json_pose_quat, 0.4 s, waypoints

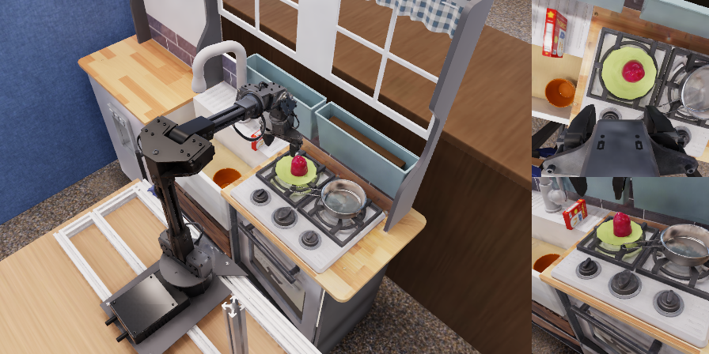R 302 68 136, 19 5 -98, 28 -96 1, 55. Camera -178 -424 825, 43 49 -76, 75 -66 0
{"arm": {"position": [0.302, 0.068, 0.136], "rotation": [0.010, -0.985, -0.142, -0.097], "gripper": 0.055}}

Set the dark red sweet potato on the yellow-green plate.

{"arm": {"position": [0.287, 0.069, 0.145], "rotation": [0.008, -0.985, -0.142, -0.098], "gripper": 0.056}}
